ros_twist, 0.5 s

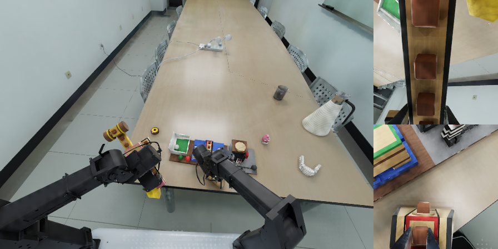R 292 -222 111, 37 -34 -86, -67 -74 0, 13. L 264 91 260, 67 2 -74, -42 84 -35, 31. Camera -64 -69 820, 67 0 -74, 2 -100 2

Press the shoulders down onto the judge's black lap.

right_twist: {linear: {x: 0.000, y: 0.001, z: 0.035}, angular: {x: 0.01, y: 0.00, z: 0.00}}
right_gripper: {position: 0.000}
left_twist: {linear: {x: 0.006, y: -0.002, z: 0.008}, angular: {x: -0.12, y: 0.01, z: 0.10}}
left_gripper: {position: 0.000}
